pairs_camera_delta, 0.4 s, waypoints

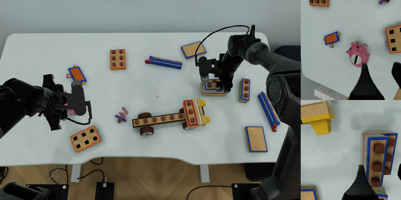R 254 -67 864, 0 40 92, 1 -92 40, 54. L -252 10 673, 1 6 100, 16 98 -6, 42. Camera 854, 1 -40 -92

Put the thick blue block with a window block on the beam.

R: position x=+2 y=+15 z=+31 rotation rx=-0.5 ry=-0.2 rz=-0.5 grip=-1 | L: position x=+0 y=+0 z=+0 rotation rx=-0.1 ry=-0.1 rz=+0.0 grip=-1
